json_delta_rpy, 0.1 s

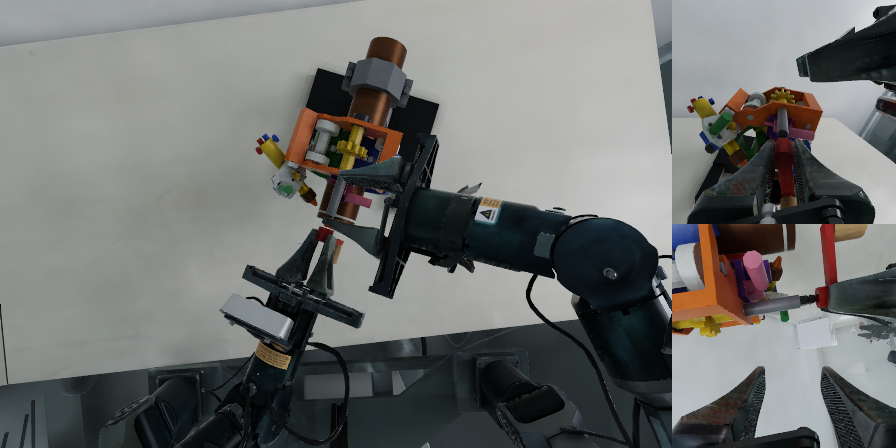R 328 -25 327, 27 84 -47, -92 37 14, 50. L 283 8 258, 91 -40 -9, -36 -89 29, 19. Camera 296 -17 696, 2 1 -100, -5 -100 -1

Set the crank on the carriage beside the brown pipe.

{"left": {"rotation": {"roll": 1.6, "pitch": -0.6, "yaw": 0.2}, "grip": 0.00}}
